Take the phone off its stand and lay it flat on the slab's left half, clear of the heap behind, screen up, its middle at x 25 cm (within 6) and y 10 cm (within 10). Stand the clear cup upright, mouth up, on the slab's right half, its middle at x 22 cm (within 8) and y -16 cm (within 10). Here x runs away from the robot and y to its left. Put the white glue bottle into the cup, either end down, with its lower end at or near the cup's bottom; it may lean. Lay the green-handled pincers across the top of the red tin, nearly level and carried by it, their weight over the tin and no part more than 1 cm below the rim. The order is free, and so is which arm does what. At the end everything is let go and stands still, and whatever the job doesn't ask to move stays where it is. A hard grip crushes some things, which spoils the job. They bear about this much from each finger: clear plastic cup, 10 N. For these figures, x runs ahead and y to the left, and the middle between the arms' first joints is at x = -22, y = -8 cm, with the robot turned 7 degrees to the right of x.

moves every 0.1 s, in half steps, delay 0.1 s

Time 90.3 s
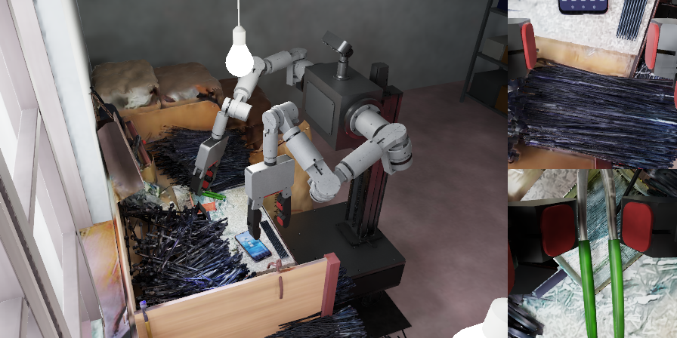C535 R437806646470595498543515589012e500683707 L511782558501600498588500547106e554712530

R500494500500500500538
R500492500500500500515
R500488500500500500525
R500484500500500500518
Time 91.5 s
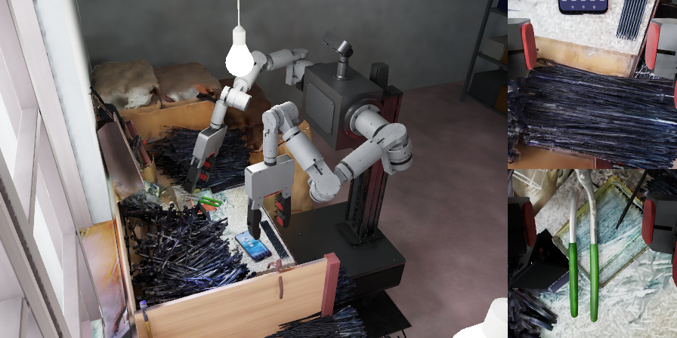C535 R435793646469595498543516589106e501676710 L511782558501600498588500547106e554712530

R489490501493500499500
R476480503486502498500
R456468507474504499500
R440458508465506501500
R416458513455508500500
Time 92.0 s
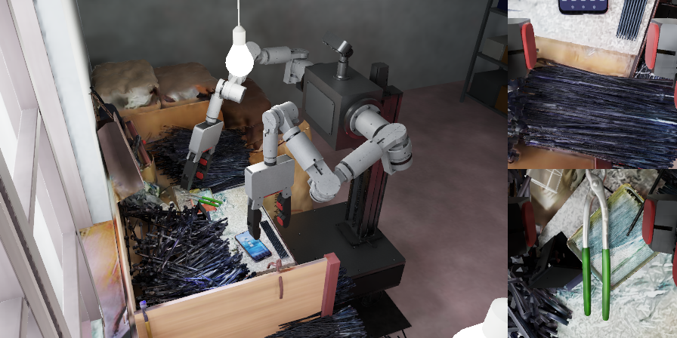C535 R430789646470594485543527586106e494670722 L511782558501600498588500547106e554712530

R399462511449510500500
R401482511450510499500
R407502514453508498500
R426518514463506499500
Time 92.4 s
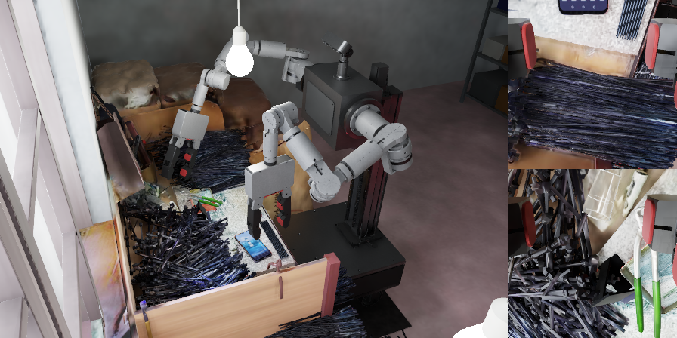C535 R410783648469583455548555568106e483668750 L511782558501600498588500547106e554712530

R441522506470504500500
R459522507482504500500
R473516506487504499500e490528518
R489510503493500499500
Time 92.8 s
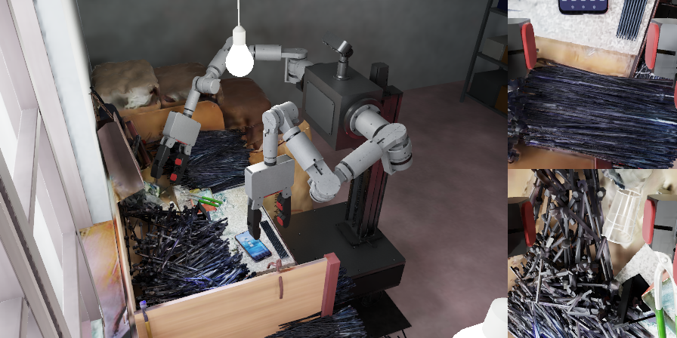C535 R400789650468574441550566556106e476680764 L511782558501600498588500547106e554712530

hold
hold
hold
hold
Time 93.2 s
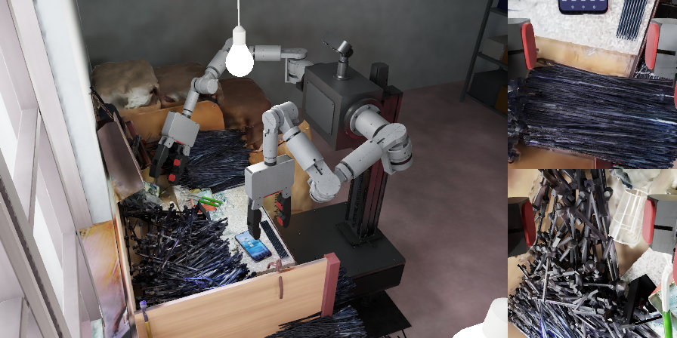C535 R399788649468572439550568554106e476681765 L511782558501600498588500547106e554712530

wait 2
R494504486497502500500
R487510472
R479520454492502500500
R474524439487502499500
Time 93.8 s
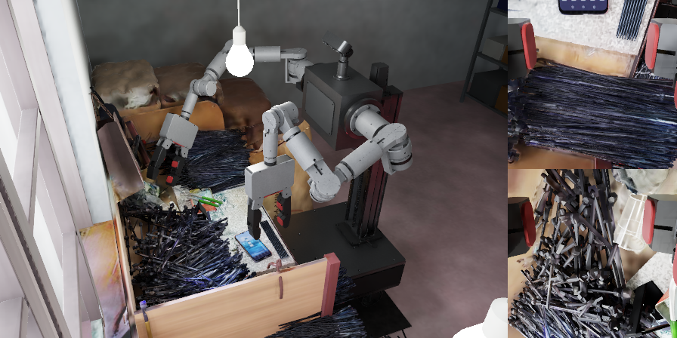C535 R396790646467571438551569551106e475684762 L511782558501600498588500547106e554712530

R475528435487504499500e493556451
R477528436489504501500e498552445
R482526451492502500500
R496534462493500499500
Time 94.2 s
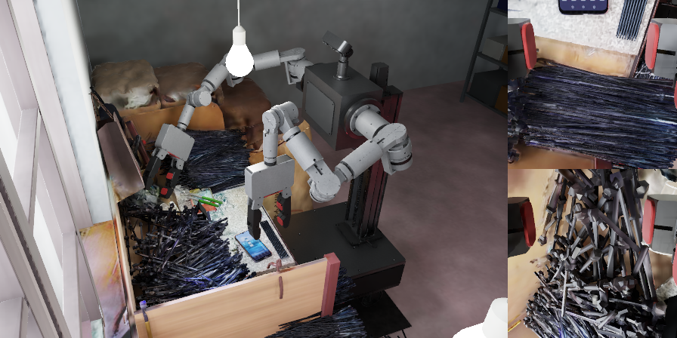C535 R391795633465565433552573544106e474696754 L511782558501600498588500547106e554712530

R500530479
R504524490
R504514496e502500486
Re502494491
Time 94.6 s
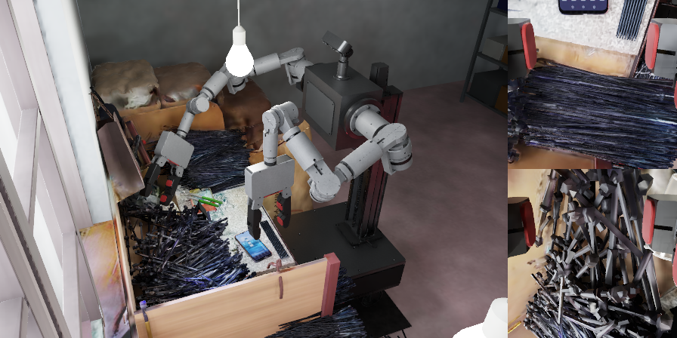C535 R391801630465564431552574543106e474702750 L511782558501600498588500547106e554712530

hold
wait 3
R500504500
R500504500
R500504500e504492487
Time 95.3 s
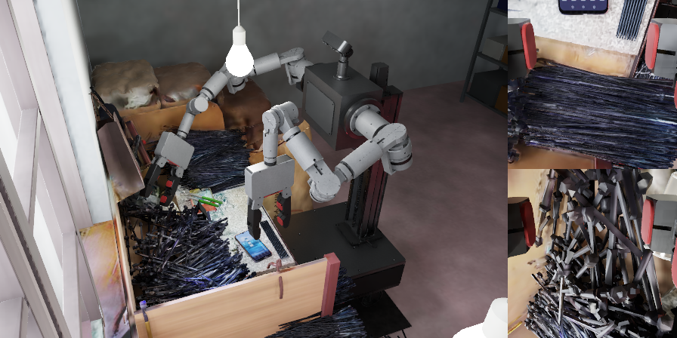C535 R391801629465564431552574542106e474701748 L511782558501600498588500547106e554712530

R500506500e503492484
R501504499
R501504499
R500500500
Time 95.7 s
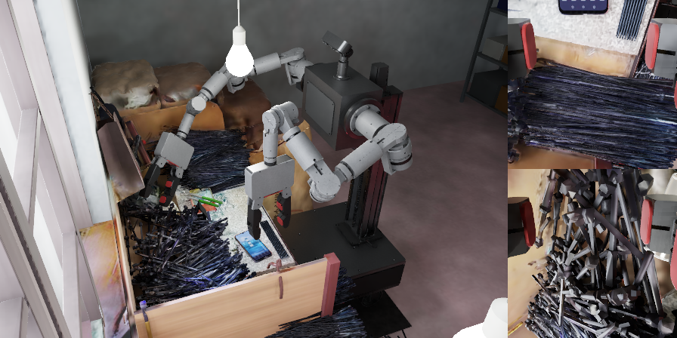C535 R390801629465563431552574542106e475700747 L511782558501600498588500547106e554712530

hold
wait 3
R498504511
R494506522
R493504526
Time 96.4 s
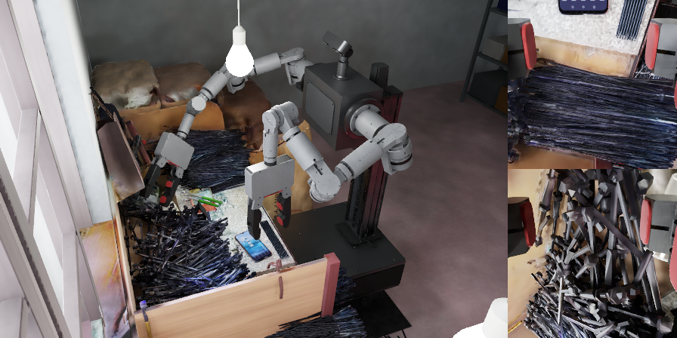C535 R391801629466563431552574542106e474700747 L511782558501600498588500547106e554712530

R494504527
R494502527e498488511
R496502526e499486510
R494500524
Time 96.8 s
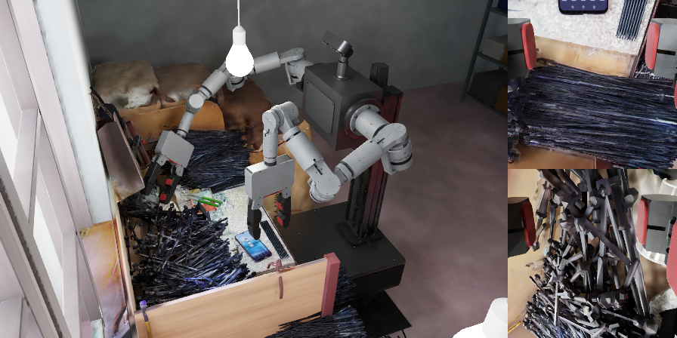C535 R390802635466563431552574542106e474700751 L511782558501600498588500547106e554712530

R493502529
R497484516503498503500
R500470506506496505500
R507482504521478519500
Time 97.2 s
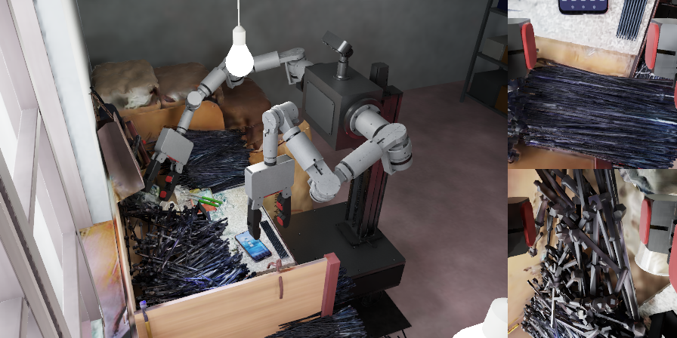C535 R389802640466564432551574544106e474697753 L511782558501600498588500547106e554712530

R513502506536462532500
R516512506545450540500
R515512508546446541500
R519516509546444541500
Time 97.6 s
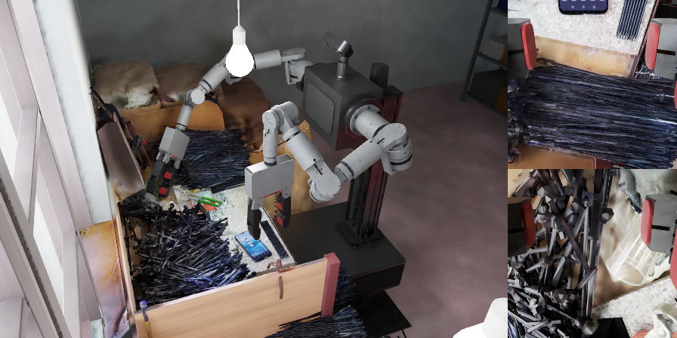C535 R392802642468574440517566573106e476691746 L511782558501600498588500547106e554712530

R519520509548442540500
R519522509544444534500
R517522508540448530500
R516522506533456524500
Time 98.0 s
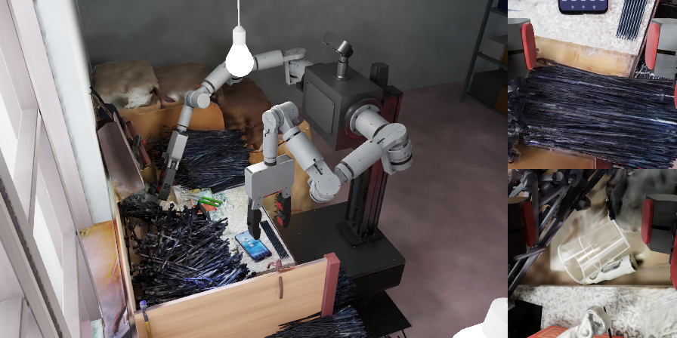C535 R395806644468583453467537587106e479689737 L511782558501600498588500547106e554712530

R512518505527464518500
R510514504519476512500
R506508503512484508500
R501504501506492505500
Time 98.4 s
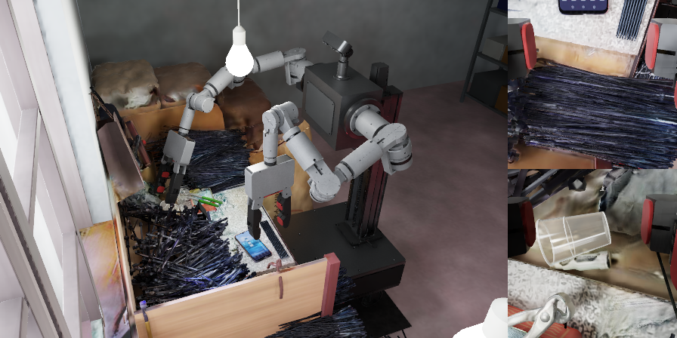C535 R397809645468586461444516581106e481691731 L511782558501600498588500547106e554712530

hold
hold
hold
hold
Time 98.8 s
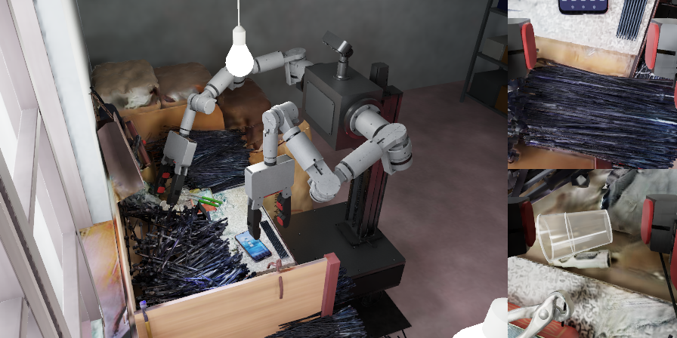C535 R398810644468587462441513580106e481691731 L511782558501600498588500547106e554712530

R501500499
R503500497
R503502497
R503500497
R504500496501500499500
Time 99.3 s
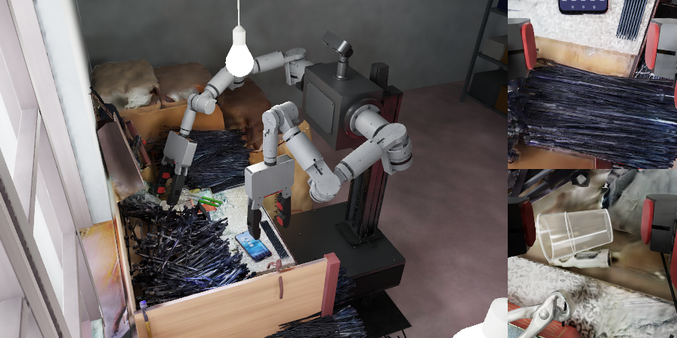C535 R399810644468587462442514580106e481691731 L511782558501600498588500547106e554712530

R504502496
R504502496e497508503
R503500497e496506504
R504502498
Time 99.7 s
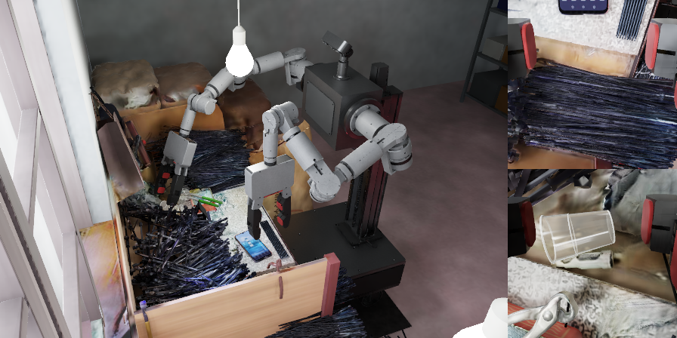C535 R399810643468587462442513580106e481692731 L511782558501600498588500547106e554712530

R503502497
R503500497501500499500
R504500496
R504500496
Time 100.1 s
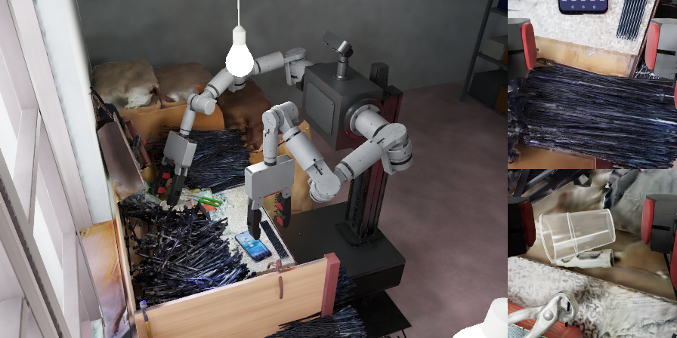C535 R399810644468587463442513581106e481692730 L511782558501600498588500547106e554712530

R503502497
R503504497
R504504498
R503504500
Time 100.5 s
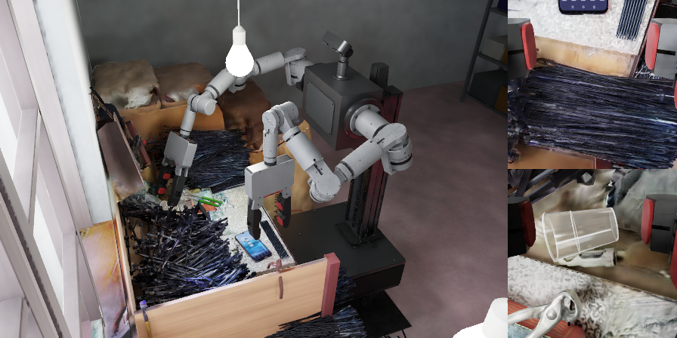C535 R400810643468587463442513580106e481693729 L511782558501600498588500547106e554712530

R501504499
R501504496
R503504497
R501504499
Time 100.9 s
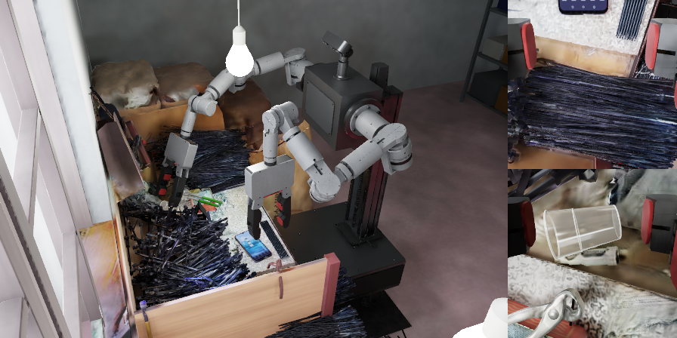C535 R400811642468587463442513580106e481693729 L511782558501600498588500547106e554712530

R501504499
hold
R500502500
R500504500
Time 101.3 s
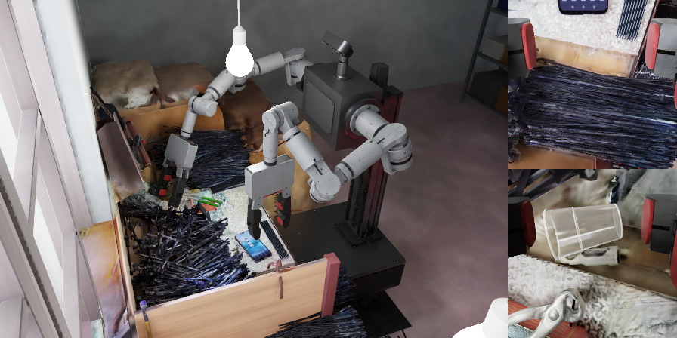C535 R400812642468587463442513580106e481693729 L511782558501600498588500547106e554712530

R500504500
R500504500
R500504500
R501506499
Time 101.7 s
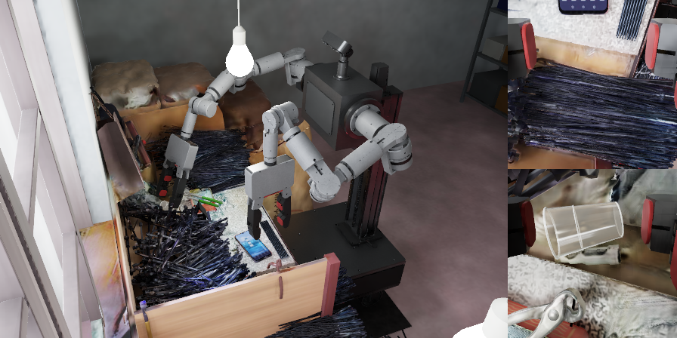C535 R401813642469587463442513580106e481694729 L511782558501600498588500547106e554712530

R500504497
R500504500
R500506500
R500506500
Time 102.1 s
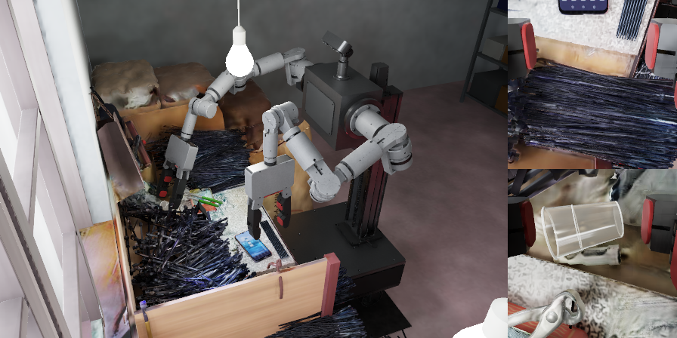C535 R400814642468587463442513581106e481695729 L511782558501600498588500547106e554712530

R500506500
R500504500
R500504500
R501504499
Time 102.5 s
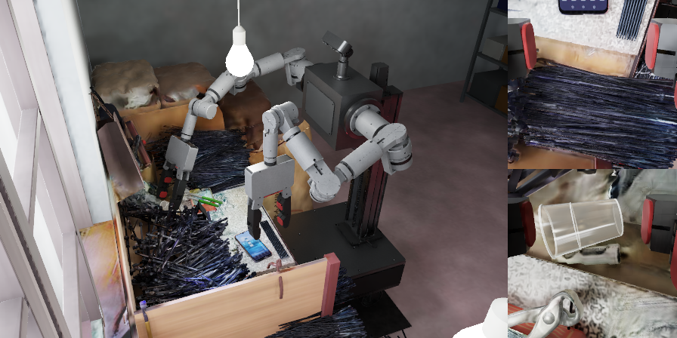C535 R400815642469587463442513581106e481695729 L511782558501600498588500547106e554712530

R501504499
R500504500
R500506500
R500504500
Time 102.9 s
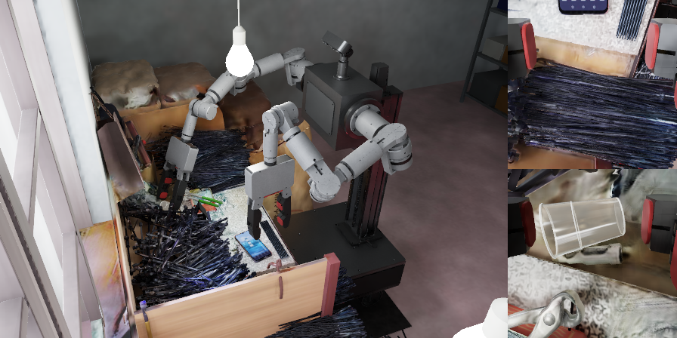C535 R401816642469587463442513580106e481696728 L511782558501600498588500547106e554712530

R500504500
R500506500
R500506500
R501504499
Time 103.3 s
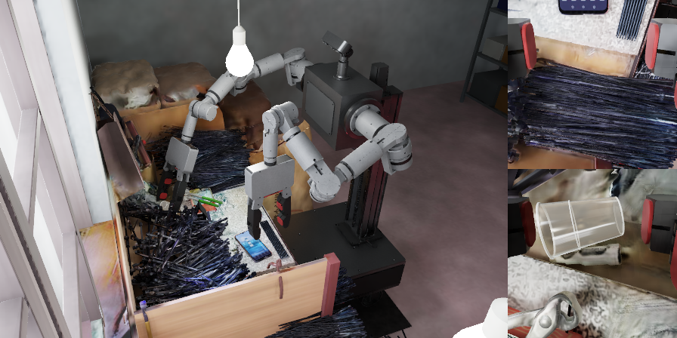C535 R400817642468587463442513580106e481697728 L511782558501600498588500547106e554712530

R500500500
hold
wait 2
R503502500500500500492
R504500501500500500492
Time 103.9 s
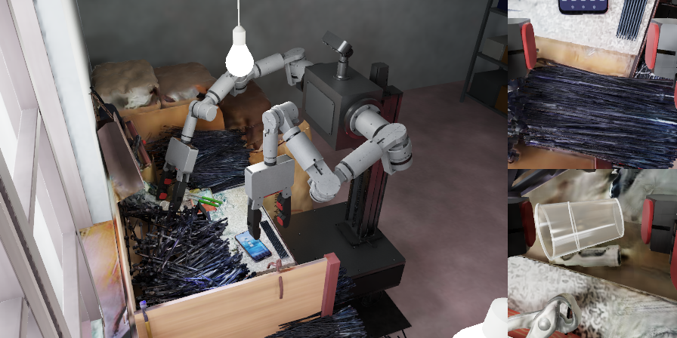C535 R400817642468587463442513580099e481697728 L511782558501600498588500547106e554712530

R504500501500500500505
R504502501
R504498498
R503498500
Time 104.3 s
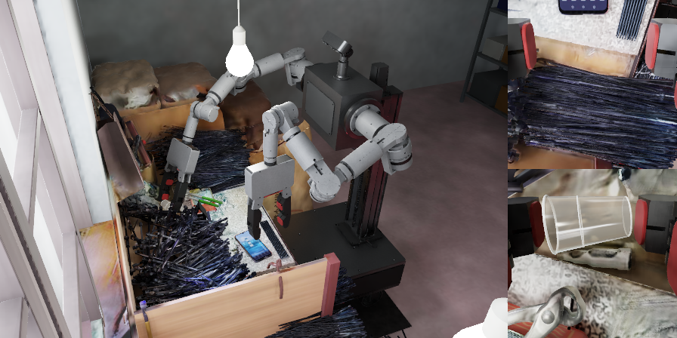C535 R402818642469588463441513580097e481696729 L511782558501600498588500547106e554712530

R503498500
R503500500
R503502500
R500504500e495506509
